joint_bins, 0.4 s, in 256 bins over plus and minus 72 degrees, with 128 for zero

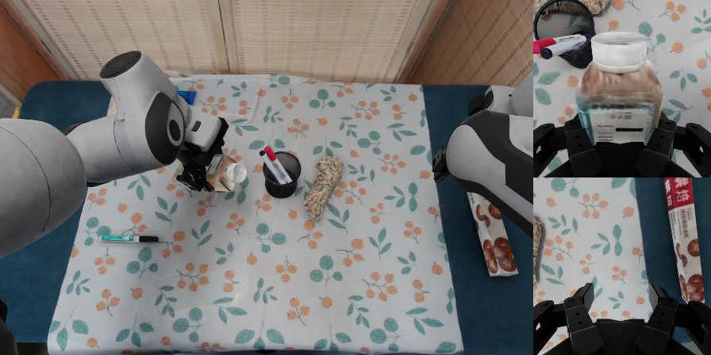R joints 13 -18 -31 -146 -11 130 -41, 408 -384 219, 0 1 -100, -24 -97 -1, 62. L joints 12 6 -24 -135 -22 135 72, 471 103 142, -12 -28 -95, -92 39 0, 60. Camera 139 -20 865, 40 1 -91, -2 -100 -2

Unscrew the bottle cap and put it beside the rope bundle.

130 123 139 124 130 126 154 185 134 127 128 125 95 115 146 105
